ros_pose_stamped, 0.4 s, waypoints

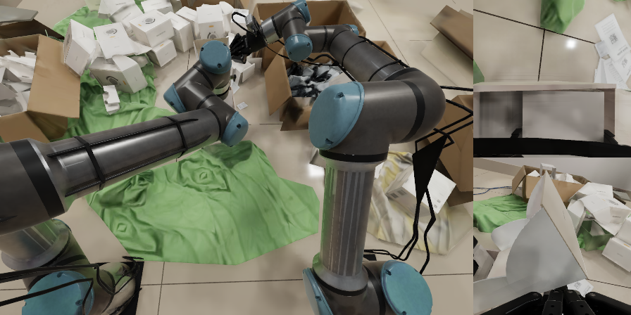R 784 19 223, 2 84 -55, 98 10 17, 0. L 612 49 152, 37 5 -93, 92 10 37, 87. Camera 69 1 751, 46 -2 -89, -3 -100 1
right_pose: {position: {x: 0.7837, y: 0.0190, z: 0.2226}, orientation: {x: -0.560, y: -0.679, z: -0.372, w: 0.295}}
right_gripper: {position: 0.0000}
left_pose: {position: {x: 0.6123, y: 0.0491, z: 0.1517}, orientation: {x: 0.654, y: 0.732, z: 0.144, w: 0.125}}
left_gripper: {position: 0.0873}

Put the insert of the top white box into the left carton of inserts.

right_pose: {position: {x: 0.7836, y: 0.0189, z: 0.2226}, orientation: {x: -0.560, y: -0.679, z: -0.372, w: 0.296}}
left_pose: {position: {x: 0.6123, y: 0.0494, z: 0.1529}, orientation: {x: 0.653, y: 0.732, z: 0.144, w: 0.127}}
left_gripper: {position: 0.0696}
